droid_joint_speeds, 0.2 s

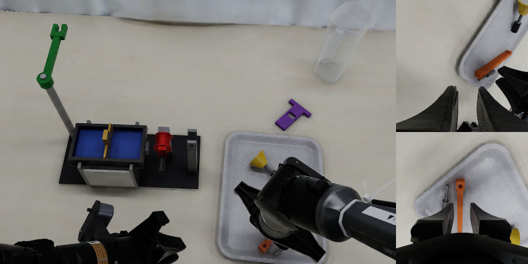R joints 28 93 -40 -15 42 94, 202 -160 58, 12 -10 -99, 64 77 -1, 24. L joints -64 89 -18 -1 -26 -105, 145 10 90, 34 -68 -65, 52 -44 74, 18. Camera -15 -45 743, 50 4 -86, 8 -100 0

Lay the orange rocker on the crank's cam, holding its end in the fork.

[0.02, -0.01, 0.01, -0.02, -0.02, 0.04, 0.77, 0.00, 0.00, 0.00, 0.00, 0.00, 0.00, 0.83]
